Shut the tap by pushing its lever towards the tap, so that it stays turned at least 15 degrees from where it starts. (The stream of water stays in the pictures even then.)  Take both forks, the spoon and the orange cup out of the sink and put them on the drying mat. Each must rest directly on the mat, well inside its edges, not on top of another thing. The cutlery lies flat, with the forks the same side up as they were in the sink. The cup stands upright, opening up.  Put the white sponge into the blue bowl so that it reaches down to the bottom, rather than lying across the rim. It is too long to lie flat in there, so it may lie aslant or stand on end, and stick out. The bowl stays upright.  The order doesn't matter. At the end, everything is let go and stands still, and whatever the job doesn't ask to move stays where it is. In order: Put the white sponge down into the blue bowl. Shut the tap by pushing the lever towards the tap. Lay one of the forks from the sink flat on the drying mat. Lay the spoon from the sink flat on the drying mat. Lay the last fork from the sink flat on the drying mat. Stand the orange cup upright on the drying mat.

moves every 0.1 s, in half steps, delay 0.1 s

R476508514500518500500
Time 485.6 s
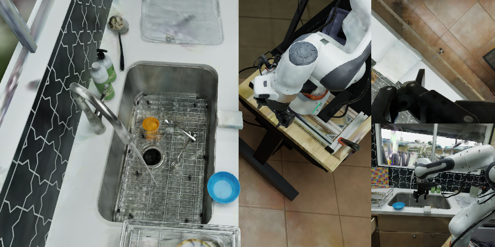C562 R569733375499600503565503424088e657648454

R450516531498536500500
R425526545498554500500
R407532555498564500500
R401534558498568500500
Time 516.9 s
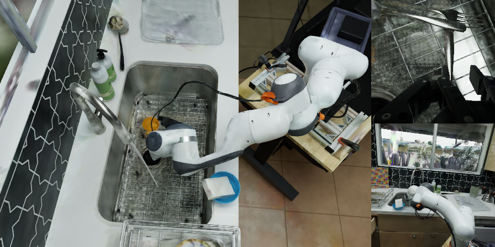C562 R495820383529590532588489454033e585712376

R490540508
R488534508
R486526506
R486518506
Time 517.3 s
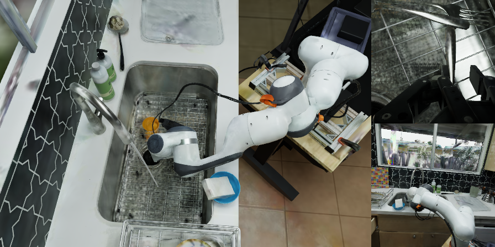C562 R496824383529590532588489454033e585714376

R486514504
R486512504
R486514504502502500467
R486514504502502500467
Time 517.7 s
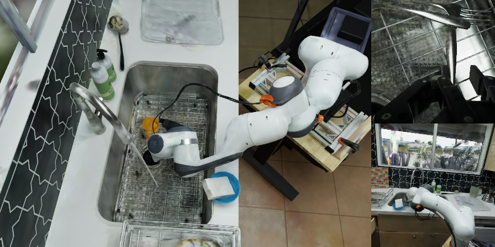C562 R496825384529590532588489454031e585715376

R486514504502502500471
R486514504502500500481
R486514504502500500489
R486514502502500500489
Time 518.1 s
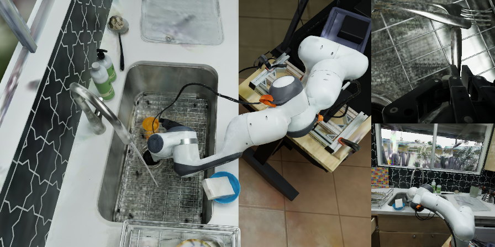C562 R496825384529590532588489454011e584715376

R488514502502500500489
R488514502
R488514502
R488514502
R490514502
R490514502
R492514502
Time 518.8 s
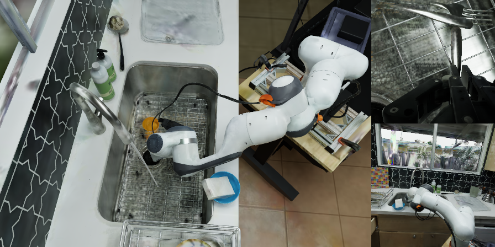C562 R495825384528590532588489454011e584715376

R494514502
R494514502
R496514502
R498514502
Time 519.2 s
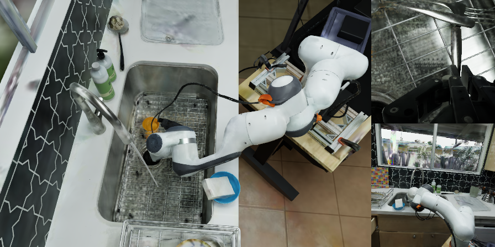C562 R494825384528590532588489454011e584715377

R500514502
R500514502
R500512502
R502512502
R502512502
